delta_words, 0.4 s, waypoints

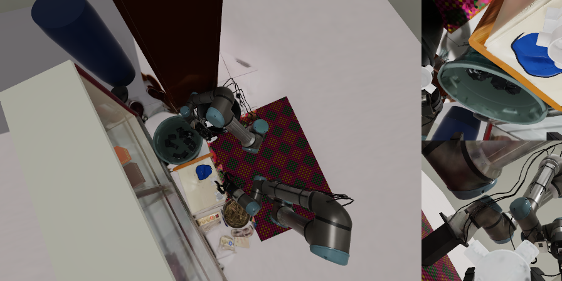R -2 1143 271, 71 -9 -70, -47 -80 -37, 51. L 44 1044 -21, -62 53 58, -46 34 -82, 76. Camera 1459, -1 98 22, 100 1 0

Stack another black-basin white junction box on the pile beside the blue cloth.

R left 51 up 61 near 102 tipnear 23 ccw 7 tipright 9 close 40 L left 49 up 4 away 121 tipaway 14 cw 5 tipleft 5 open 1
